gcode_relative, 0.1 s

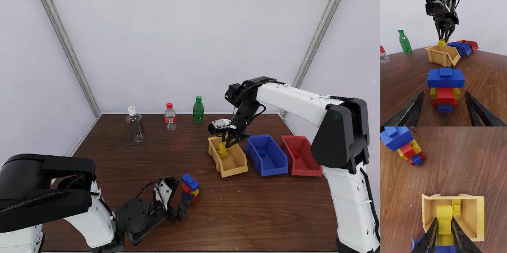R 361 -137 125, -13 35 -93, 96 27 -3, 25. L 196 26 72, 69 -71 -12, -72 -70 0, 72. Camera -80 6 575, 77 0 -63, 0 -100 0

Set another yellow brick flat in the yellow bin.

T1 G91 G1 X0.0 Y0.0 Z0.0 A-0.2 B-0.1 C-0.1 S0.0
T2 G91 G1 X0.0 Y0.0 Z0.0 A0.0 B0.0 C0.0 S72.4
